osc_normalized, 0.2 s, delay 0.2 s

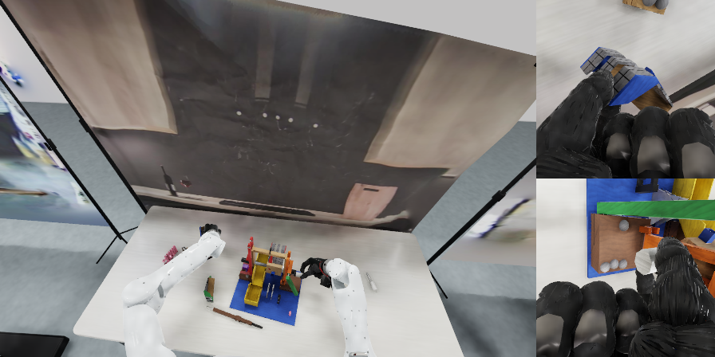R 451 -178 152, -23 88 -41, -68 16 72, 15, tips 0 -126 181, -7 -160 180, -4 -125 121, 9 -127 111, 20 -126 101. L 611 273 132, -2 0 -100, 93 37 -2, 0, tips 12 134 178, 3 155 177, 1 125 124, 13 124 111, 23 124 101. Camera -57 -39 1274, 71 3 -71, 5 -100 1

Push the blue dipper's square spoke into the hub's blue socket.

[0.001, -0.001, 0.003, 0.000, 0.000, 0.000, 1.00, 0.000, 0.000, 0.000, 0.000, 0.000, 0.000, 0.000, 0.000, 0.000, 0.000, 0.000, 0.000, 0.000, 0.000, 0.000, -0.058, -0.036, 0.070, -0.043, -0.001, -0.006, 1.00, 0.000, 0.000, 0.000, 0.000, 0.000, 0.000, 0.000, 0.000, 0.000, 0.000, 0.000, 0.000, 0.000, 0.000, 0.000]
